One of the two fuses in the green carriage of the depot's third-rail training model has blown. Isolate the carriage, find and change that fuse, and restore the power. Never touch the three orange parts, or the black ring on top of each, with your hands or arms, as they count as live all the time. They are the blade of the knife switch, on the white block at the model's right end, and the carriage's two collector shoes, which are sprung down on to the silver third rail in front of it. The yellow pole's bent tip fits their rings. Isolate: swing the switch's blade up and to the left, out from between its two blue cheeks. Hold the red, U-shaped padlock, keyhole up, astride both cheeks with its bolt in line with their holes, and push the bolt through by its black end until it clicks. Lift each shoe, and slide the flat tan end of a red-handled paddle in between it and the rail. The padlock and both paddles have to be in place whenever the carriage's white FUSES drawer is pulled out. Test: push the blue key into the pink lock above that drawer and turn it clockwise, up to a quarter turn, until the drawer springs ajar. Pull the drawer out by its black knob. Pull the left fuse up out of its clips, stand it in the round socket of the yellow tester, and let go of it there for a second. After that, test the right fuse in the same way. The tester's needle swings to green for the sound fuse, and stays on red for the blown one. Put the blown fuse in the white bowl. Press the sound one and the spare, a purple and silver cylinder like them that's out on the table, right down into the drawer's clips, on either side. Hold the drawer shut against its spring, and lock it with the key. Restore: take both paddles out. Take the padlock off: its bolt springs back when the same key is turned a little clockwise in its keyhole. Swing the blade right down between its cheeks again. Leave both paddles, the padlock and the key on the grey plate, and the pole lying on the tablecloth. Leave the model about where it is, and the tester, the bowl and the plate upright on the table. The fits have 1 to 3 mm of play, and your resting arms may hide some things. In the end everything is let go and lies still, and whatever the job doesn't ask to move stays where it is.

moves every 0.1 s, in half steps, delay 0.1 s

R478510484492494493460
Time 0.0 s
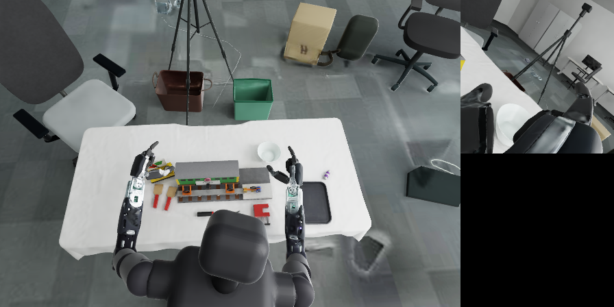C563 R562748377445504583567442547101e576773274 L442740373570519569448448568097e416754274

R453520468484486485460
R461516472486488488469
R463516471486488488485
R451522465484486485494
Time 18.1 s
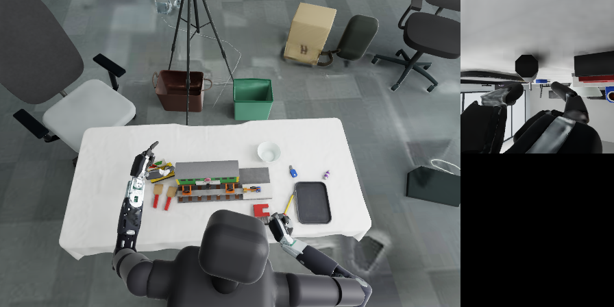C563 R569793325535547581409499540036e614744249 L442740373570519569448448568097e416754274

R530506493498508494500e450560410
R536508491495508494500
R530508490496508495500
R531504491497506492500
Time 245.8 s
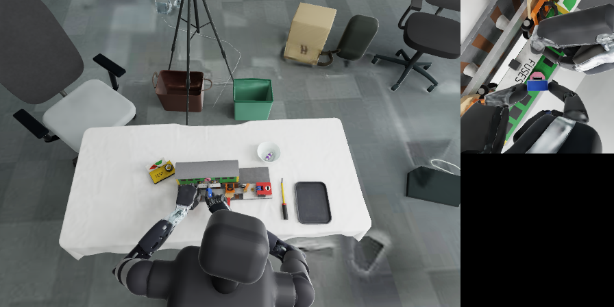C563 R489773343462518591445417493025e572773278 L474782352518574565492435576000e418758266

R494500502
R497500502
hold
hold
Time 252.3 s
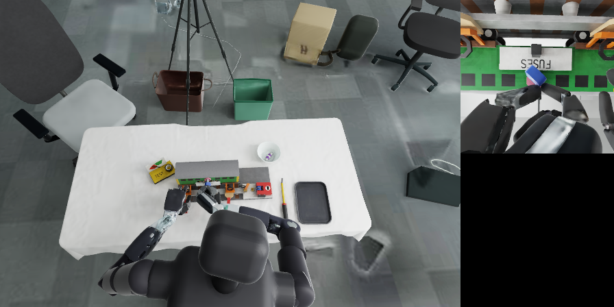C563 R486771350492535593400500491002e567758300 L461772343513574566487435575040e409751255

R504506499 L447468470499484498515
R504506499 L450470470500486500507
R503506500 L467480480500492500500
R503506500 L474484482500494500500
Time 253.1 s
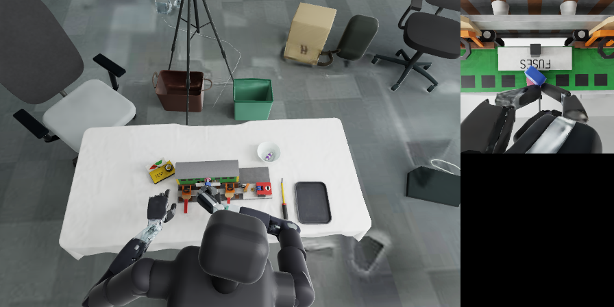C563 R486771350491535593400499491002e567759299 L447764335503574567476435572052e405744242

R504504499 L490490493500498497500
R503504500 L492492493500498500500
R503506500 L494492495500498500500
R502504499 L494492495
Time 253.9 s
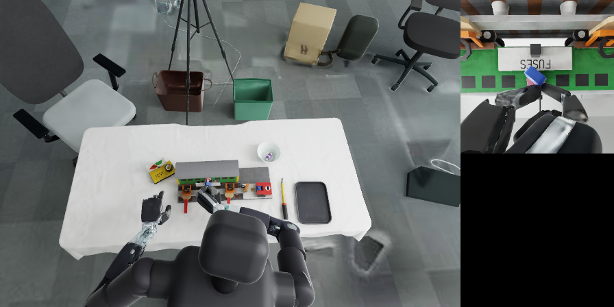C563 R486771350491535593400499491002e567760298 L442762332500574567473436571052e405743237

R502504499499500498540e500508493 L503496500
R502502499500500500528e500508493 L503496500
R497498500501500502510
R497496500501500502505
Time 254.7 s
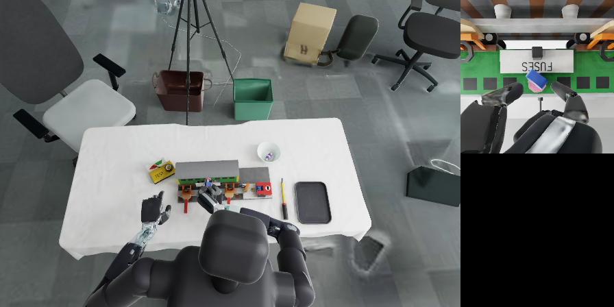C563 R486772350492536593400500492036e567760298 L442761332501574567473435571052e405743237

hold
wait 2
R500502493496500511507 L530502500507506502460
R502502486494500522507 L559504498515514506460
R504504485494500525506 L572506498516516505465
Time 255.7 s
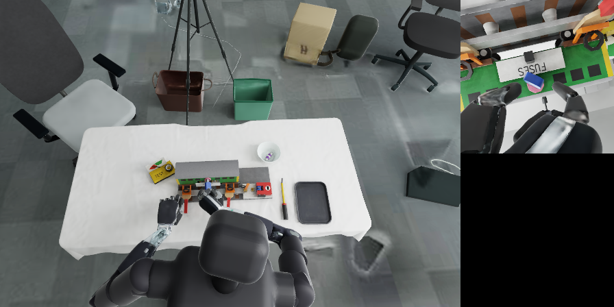C563 R487772346482538591404474492040e570765292 L460767336508563578487423563000e410750245

R504504489495502514500 L531524524507506502500e526528521
R503502488494500522500 L535538533507508502500e533532530
R504504485493500523500 L539542535507510502500
R503504490494502515500 L528526527507506502500
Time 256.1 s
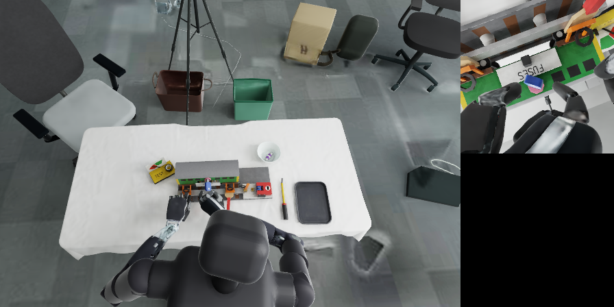C563 R487773343477539589408461493040e571767288 L466773342511559580492420560000e414755250

R502504496 L523522523504504502500
L521524521504504502500
L519522521504504502500
L515518516
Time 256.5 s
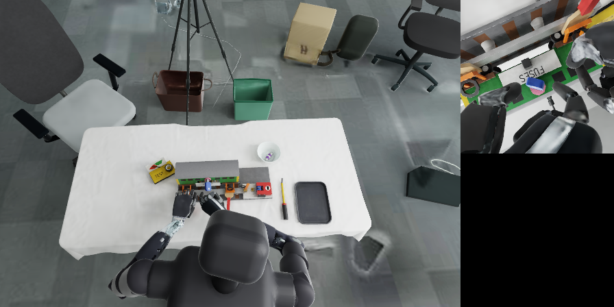C563 R487773343476540589409459494040e572768287 L470778347512556582495418557000e418758255

L512514513503504500500
L513512510
L509512508
L508508507
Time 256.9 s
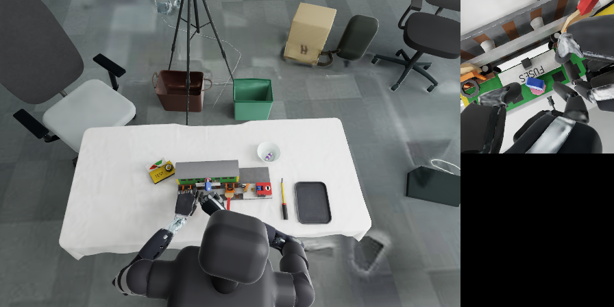C563 R487773343476540589409458494040e572768287 L472780349513555582496417556000e420760258

L508508507501502502500
L508508507
L509508506
L508506504
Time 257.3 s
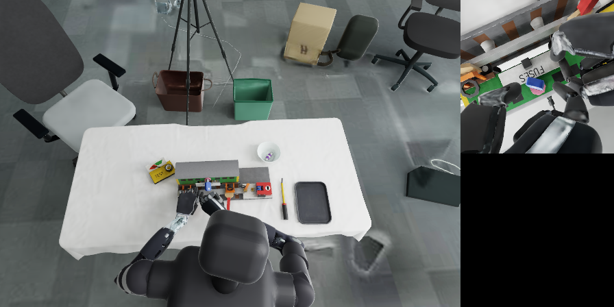C563 R487773343476540589409458494040e572768287 L473782350513555583497417556000e421760259

L504502502
hold
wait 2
R500502507505494514500
R501506514510490530500
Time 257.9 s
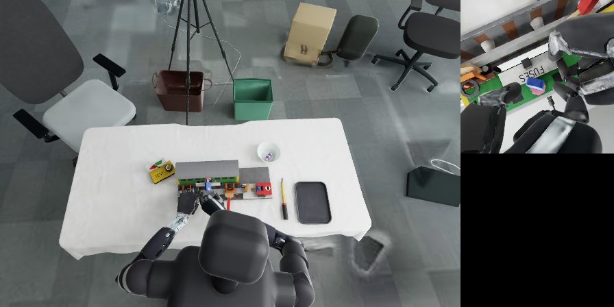C563 R486772343472536589412454491041e572768286 L473782351513555583497417556000e421760259

R507516520507492532500
R507518520507492532500
R506512521505494524500
R503510520501498512500
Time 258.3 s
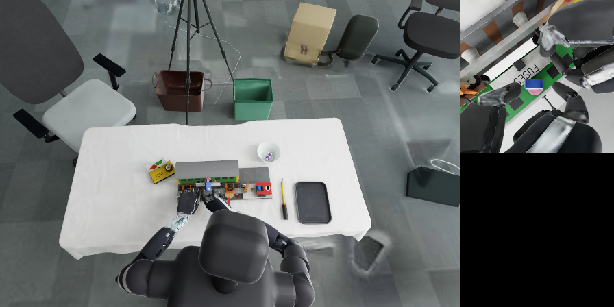C563 R487774346460524588424437483041e573770284 L473782351513555583497417556000e421760259

R498502511
R498500511
R498500514
R498500514
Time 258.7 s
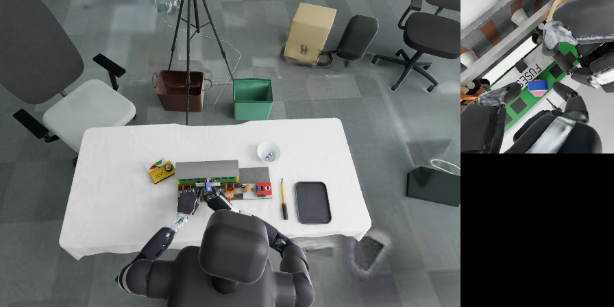C563 R488775349459522588427434482041e572770284 L473782351513555583497417556000e421760259

R498500507500500500477
R498500501500500500477
R498502501500500500491
hold
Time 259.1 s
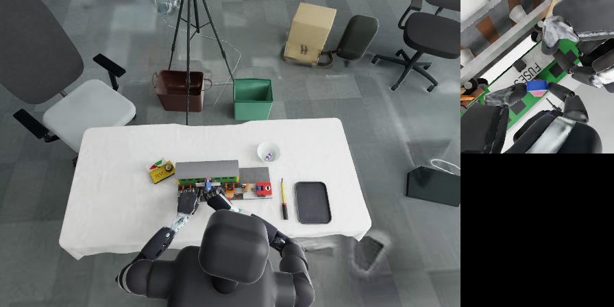C563 R487775350459522588427434482026e571770284 L473782351513555583497417556000e421760259

hold
hold
hold
R500502500500500500477
R500502500500500500477
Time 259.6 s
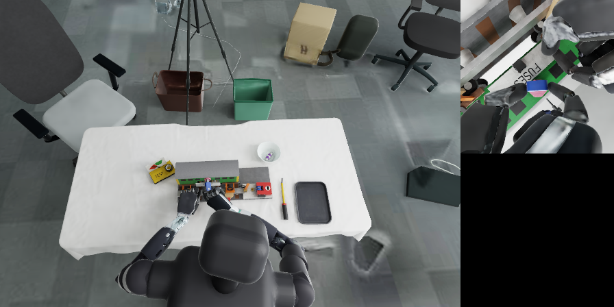C563 R487775350459522588427434482026e571770284 L473782351513555583497417556000e421760259

R501500502500500500480
R500500500500500500480
R500502500500500500480
R500498500492502499490
R498494501485506496490
R497490500480508497490
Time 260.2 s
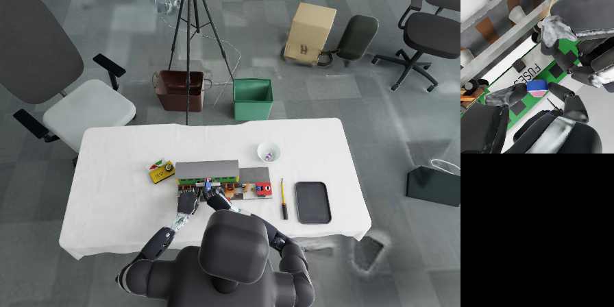C563 R487774350461527588426434487025e571770285 L473782351513555583497417556000e421760259

R497490500482506499490
R499494498490502513490
R499496498496500528490
R500500500499502531490
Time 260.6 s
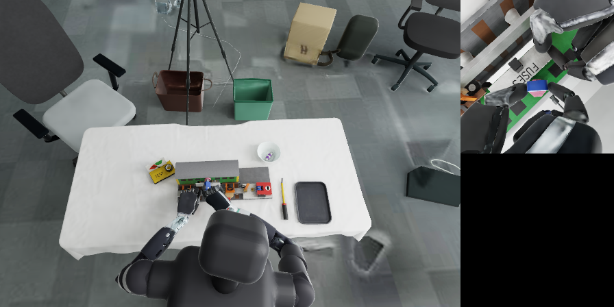C563 R487773350460531586432427495025e569771283 L473782351513555583497417556000e421760259

R500500500497502530490
R502500499496500531490
R502500499497500532490
R500500500499502518490
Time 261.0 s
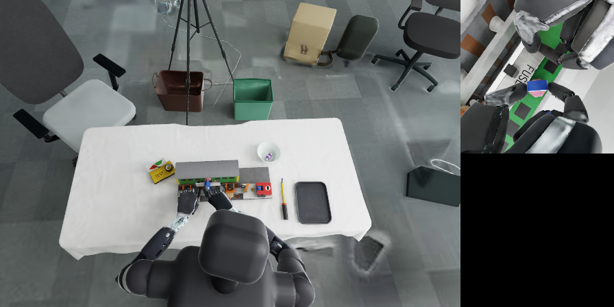C563 R487773350454524586448415496025e567773280 L473782351513555583497417556000e421760259

hold
hold
hold
L501500504
L500500510
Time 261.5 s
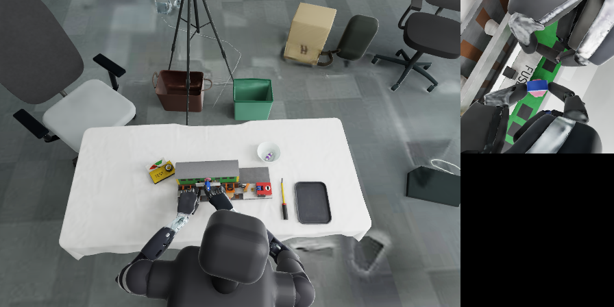C563 R487774350454522586452412497025e566774278 L473782351513555583497417556000e421760260

L498500511
L497500512
L497500512
L500498513
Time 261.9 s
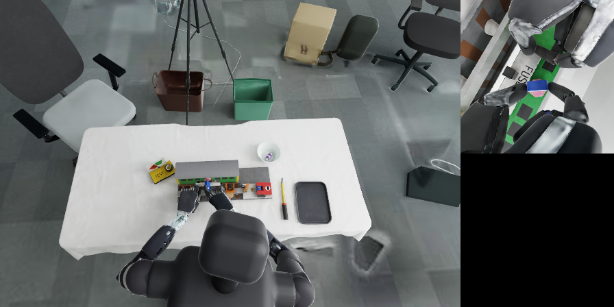C563 R487774350454522586452412497025e566774278 L473782353514555582498417556000e422761261

L498498511
L497498510
L498500507
L498500507
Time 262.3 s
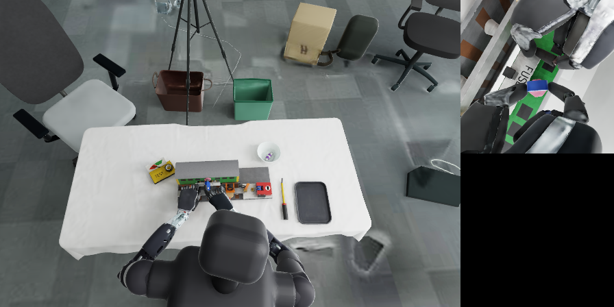C563 R487774350454522586452412497025e566774278 L473782355514555582498417556000e422761263

L498500507
L498500507
L498500507
L498500507
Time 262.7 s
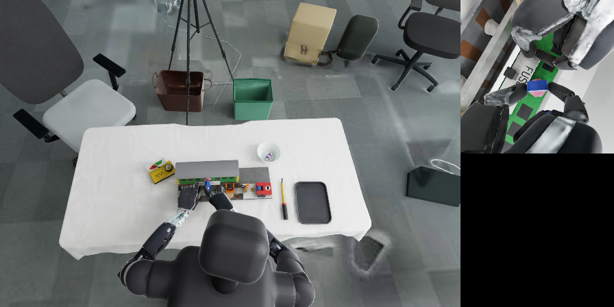C563 R487774350454522586452412497025e566774278 L473782356514555583498417556000e422761264

L498500507
L498500507
L498500507
L498498504
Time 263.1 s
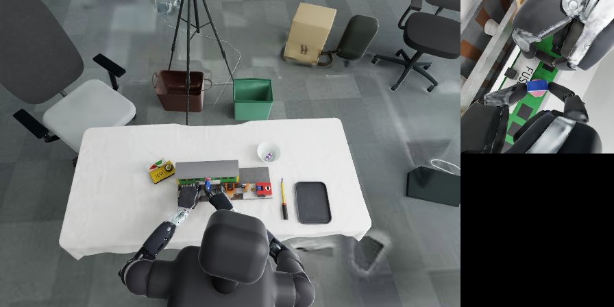C563 R487773350454522586452412497025e566774279 L473782357514555583498417556000e423761264

L500500500
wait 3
R500500500501498484490
R500500500501498469490
R501500502504498462490
R500500500505498464490
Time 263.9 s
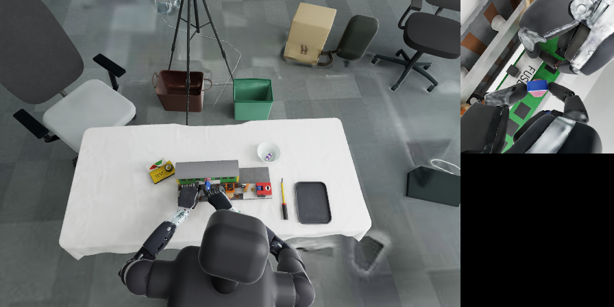C563 R487773350458529586437422496025e568772282 L473782357514555583497417556000e423761264

R500500500503498465490
R500500500502500463490
R500498500504500462490
R500498500504498462490
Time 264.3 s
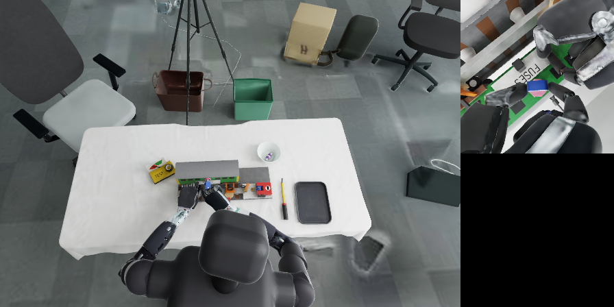C563 R487773350466537587421439495025e570769286 L473782357514555583497417556000e423761264

R500500500502498463490
R500500500502498463490
R500500500504498462490
R500498500505498464490
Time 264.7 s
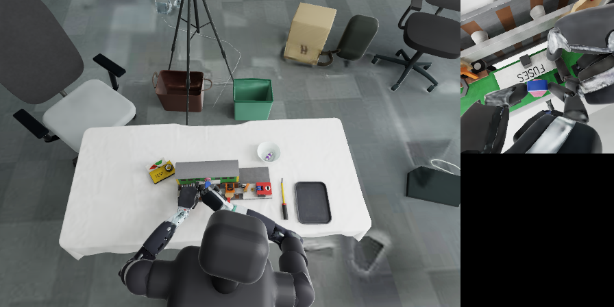C563 R487773350478544587406466493025e570765292 L473782357514555583497417556000e423761264

R500500500501498479490
hold
hold
hold
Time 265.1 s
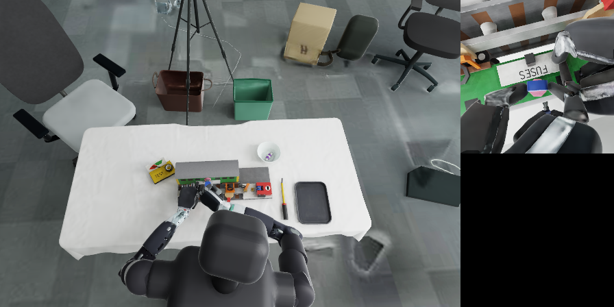C563 R487773350481545587404475492025e569762295 L473782357514555583497417556000e422761264

hold
R500500500502500486490 L490488483
R500500500502500473490 L477476467
R498500501503500468490 L470476460
R498500501503500468490 L467476460
R498500501502500473490 L457472460498492501540
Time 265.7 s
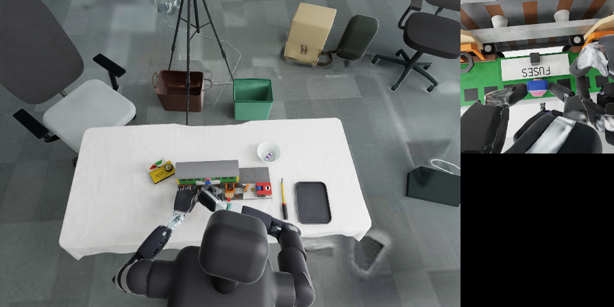C563 R487773350491546588400497492025e567760298 L469777350514554583497417555000e418758257

R500500500500500477490 L448470461498486501540
R500500500500500480490 L448472464500486500540
R500502500501500479490 L445472467500486500526
R500502500501500479490e482504499 L442470466498484501515
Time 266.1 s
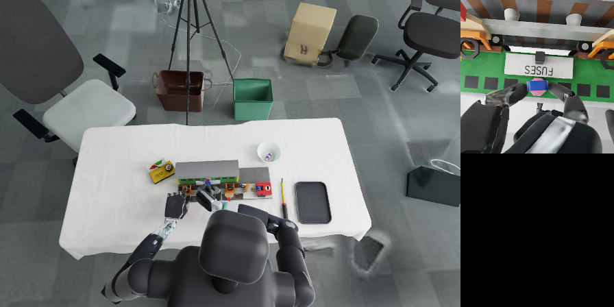C563 R487772350498546589401510492025e564758300 L460771343507554584492417555045e413754249

R500504500501500482490e481508494 L446470468498484501506
R500504500500500487490 L463480478500490500500
R500504500499500498490 L468486481500492500500
R500504500499500506490 L468484481498490501500
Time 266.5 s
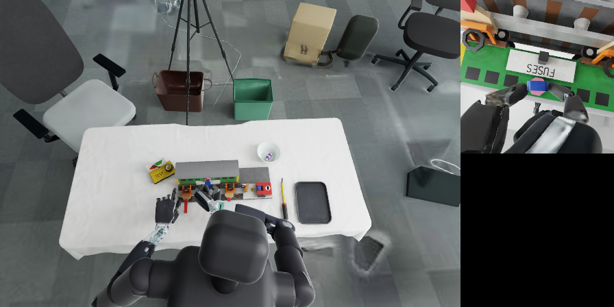C563 R486772350502546589402520492025e562759300 L451766338499555584487417554052e410749241

R500504500499500508490 L470484483498490501500
R500504500498500507490e498518484 L476488488500494500500
R502504499499500506490e497518482 L480490490500496500500
R502504499499502506490 L486492491501496502500
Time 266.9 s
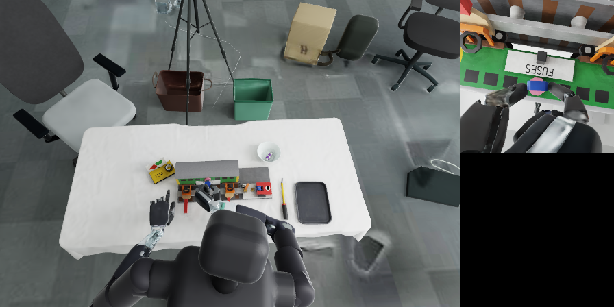C563 R486772350500546589401515492025e562760299 L446763335495555583485417554052e409747237

L487492492e505498484
R502502499498500504490 L488494494500496500500e508500484
L488494494
L490494493500496500500
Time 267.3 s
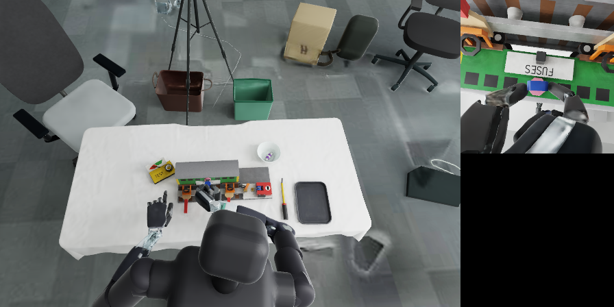C563 R486772350499546589401513492025e562762298 L444761334493555584484417553052e409746235

R500502500500500503490e496512488 L490494493
Re496514485 L492496496
R500502500496500515490 L494498499
R500502500497500525490
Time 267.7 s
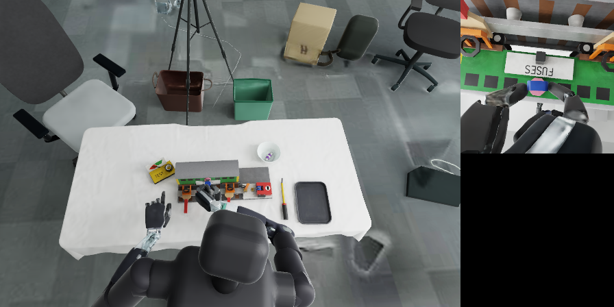C563 R486772350498546589401510492025e562763296 L443761333492555583483417553052e409745234

R503502500499500516490
hold
hold
hold
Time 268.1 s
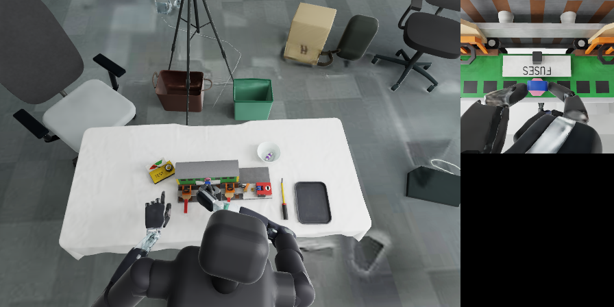C563 R486772350493547588400501492025e563764295 L443761333492555583483417553052e409745234

hold
hold
hold
hold
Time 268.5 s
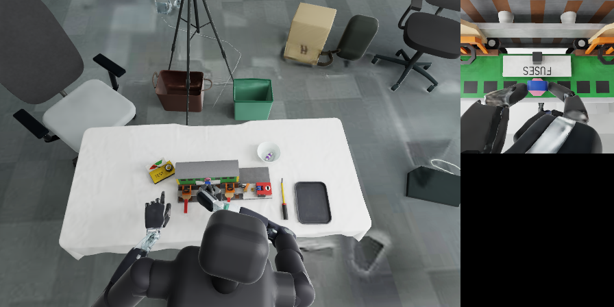C563 R487772350493546588400501492025e563764295 L443761333492555583483417553052e409745234

R500500500500500487490
R500500500501500472490
R498500501503500468490
R498500501503500468490
R498500501502500466490
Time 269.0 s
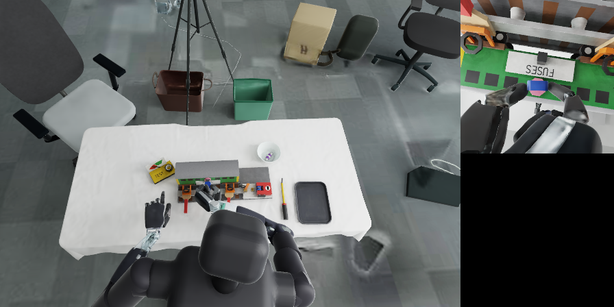C563 R486772350502546589402519492025e560762297 L443761333492555583483417553052e409745234

R501500502502500466490
R501500502501500494490
R501502502499500521490
R501502502499500531490
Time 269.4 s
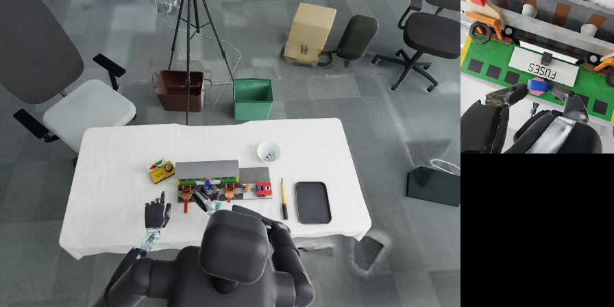C563 R486772350505545589404527492026e559761298 L443761333492555583483417553052e409745234

R500502500499500531490
R502502499499500518524
R503500500499500506524e499512488
R501500502500500500518e496508491
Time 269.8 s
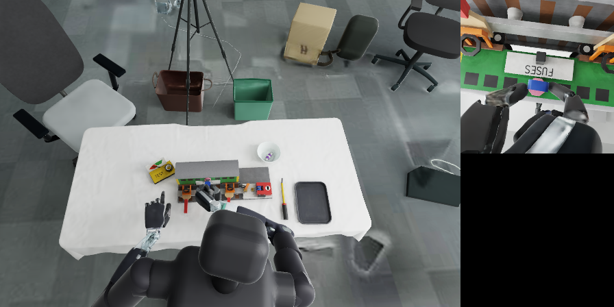C563 R487773350499546589401514492030e561763296 L443761333492555583483417553052e409745234

R497496500500500503505
R497496500
R497496500
R497496500
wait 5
R501492472
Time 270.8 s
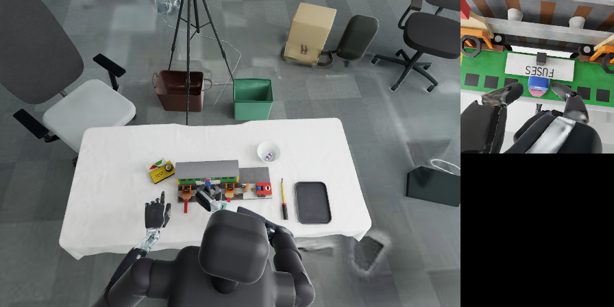C563 R487773350499547588401513492036e561764295 L443761333492555583483417553052e409745234

R502484443
R501492459
R477502467496496501495
R457504460492492503495
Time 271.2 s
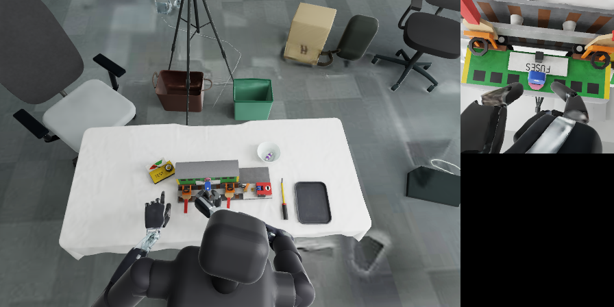C563 R485770342498547588401512492036e560767292 L443761333492555583483417553052e409745234

R450504457492490503500e461518479
R450516467492490503500e461518479
R445530471490490507500
R449534476492490506500
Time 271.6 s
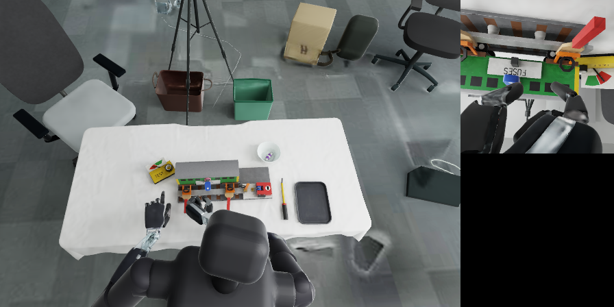C563 R474773334489551585402507483036e553769289 L443761333492555583483417553052e409745234

R468524484496494501500
R476524488497496500500
R474526489496496501500
R477526490496496501500e482508483
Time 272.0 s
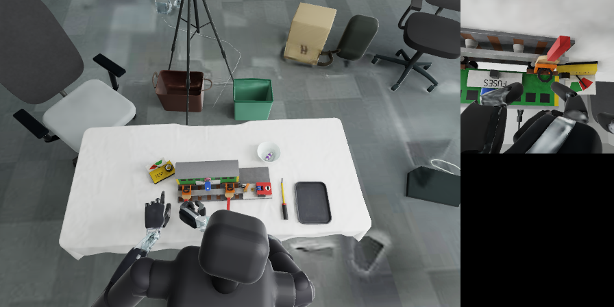C563 R468777332485553583402505479036e549770288 L443761333492555583483417553052e409745234

R483520490e484510482
R487518492496498501500
R488516494
R491514494
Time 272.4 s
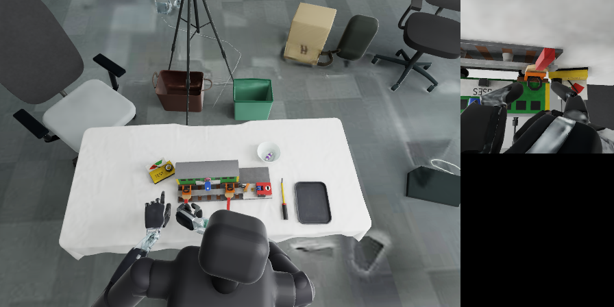C563 R464780330482555582403503477036e546771286 L443761333492555583483417553052e409745234

R492512496498498501500
R492512496
R492512496
R492510496499498498500
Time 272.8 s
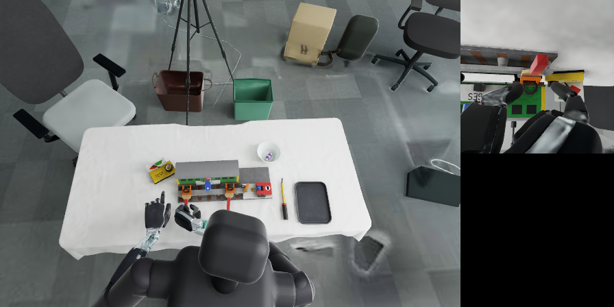C563 R462782329481555581403502476036e546771286 L443761333492555583483417553052e409745234

R496506498
R500504500
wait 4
R499516506
R500530513
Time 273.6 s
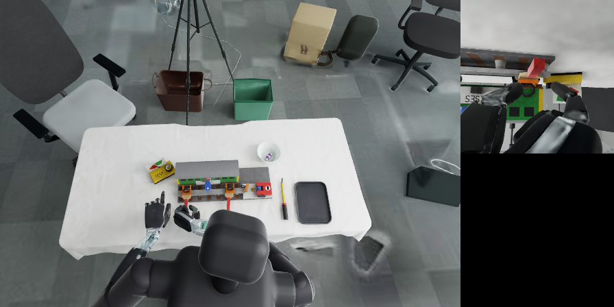C563 R462784329480555581403502475036e545771286 L443761333492555583483417553052e409745234

R501528512
R502522509
R500518507
R502518509
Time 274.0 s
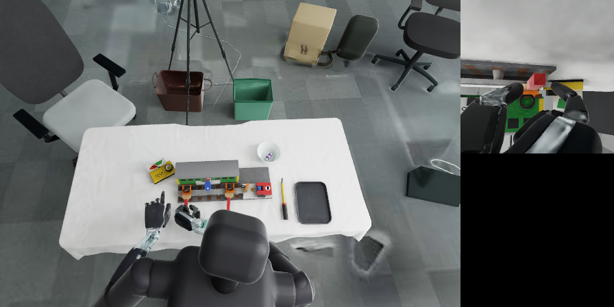C563 R461789331480556581403502475036e545770286 L443761333492555583483417553052e409745234

R501510504500500500473
R501504502500500500473
R500500500500500500493
hold
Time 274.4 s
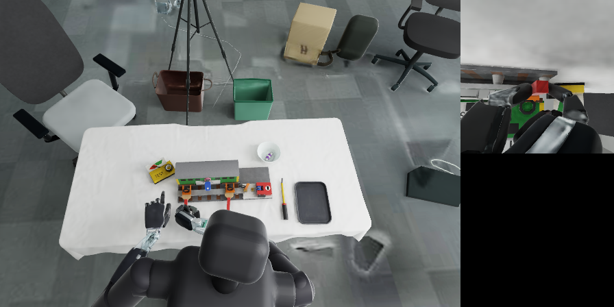C563 R462791332480556581403502475015e545770286 L443761333492555583483417553052e409745234

hold
hold
R501500502501500502491
R501500502501500502491
R500500500500500500491
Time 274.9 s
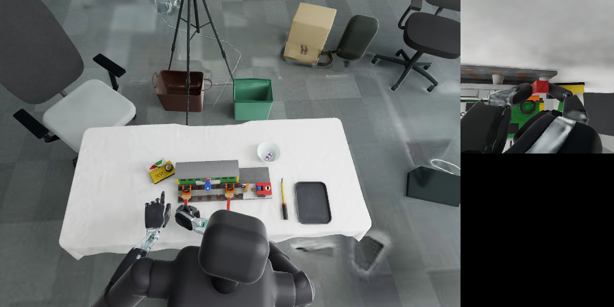C563 R462791332480556581403502475015e545771286 L443761333492555583483417553052e409745234

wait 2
R501498482
R501498462
R501498452
R504498452
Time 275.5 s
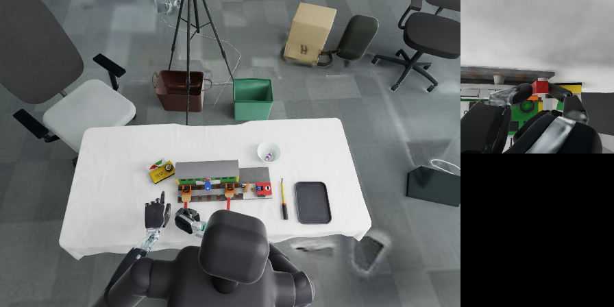C563 R462790327480555581403502475014e546772284 L443761333492555583483417553053e409745234

R503498470
R501484482
R501468482
R500458483
